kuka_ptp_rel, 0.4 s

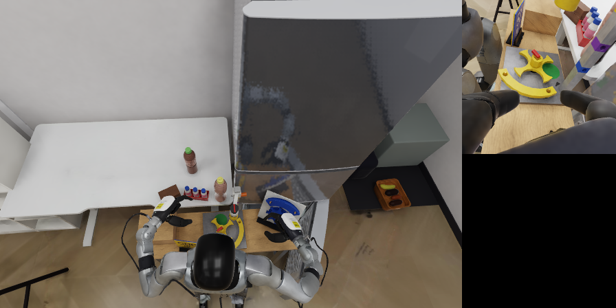R joints 28 -60 0 27 8 -61 14, 218 -212 105, 9 84 -53, 97 6 25, 47, tips -18 92 192, -20 152 199, -18 100 111, -38 101 108, -57 105 101. L joints 22 28 24 -11 10 -20 -43, 268 151 132, 11 -86 -50, 99 6 11, 88, tips 10 72 198, 9 176 200, 12 102 112, 31 108 109, 50 113 101. Camera -126 -32 1278, 53 0 -85, 4 -100 2

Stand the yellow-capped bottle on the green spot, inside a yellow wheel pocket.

R: GRIP(53.3)
L: PTP_REL {A1 -12.60, A2 1.85, A3 -5.41, A4 4.39, A5 0.06, A6 7.94, A7 -2.20}
L: GRIP(96.4)
